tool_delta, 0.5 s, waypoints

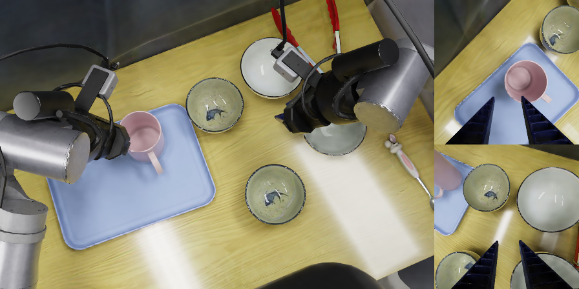R 123 902 300, -47 86 19, 63 17 76, 34. L -185 874 254, 17 91 38, 92 -2 -38, 42. Camera 1014, 0 97 25, 100 0 0

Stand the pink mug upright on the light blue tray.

R387615425489502544505 L500500500500500500499
